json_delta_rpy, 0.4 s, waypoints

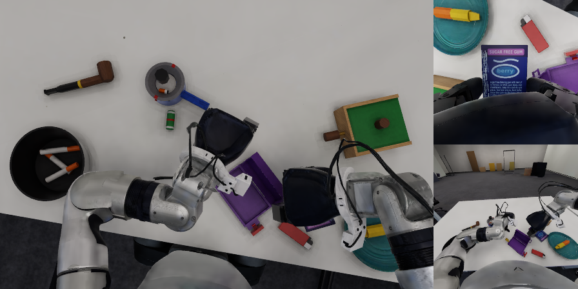R 234 -146 138, -3 -33 -94, -50 82 -27, 49, tips -21 51 120, -23 115 120, -53 46 56. L 289 2 113, -14 -16 -98, 88 -48 -5, 48, tips 11 55 125, 16 119 123, 51 52 62. Camera 234 20 751, 10 2 -99, 22 -98 0

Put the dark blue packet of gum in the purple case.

{"right": {"position": {"x": -34.4, "y": 99.7, "z": -21.3}, "rotation": {"roll": -1.6, "pitch": -0.4, "yaw": 14.2}, "grip": 0.02, "index": {"index_x": -0.1, "index_y": 0.3, "index_z": 0.0}}, "left": {"position": {"x": 20.7, "y": 101.4, "z": 17.4}, "rotation": {"roll": -11.4, "pitch": 3.4, "yaw": 16.3}, "grip": 0.58, "thumb": {"thumb_x": -0.1, "thumb_y": 0.3, "thumb_z": 0.0}, "index": {"index_x": -0.1, "index_y": -0.3, "index_z": 0.0}}}
